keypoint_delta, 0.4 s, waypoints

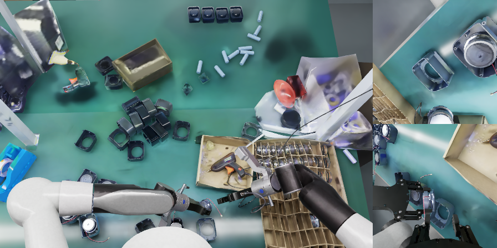R 155 1124 243, -63 77 -7, 72 62 32, 39. L 77 1165 223, 53 85 6, -72 41 56, 45. Camera 1269, 2 90 43, 100 -2 0

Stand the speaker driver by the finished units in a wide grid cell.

R494499507496491484498500488 L511502491521487502494503512
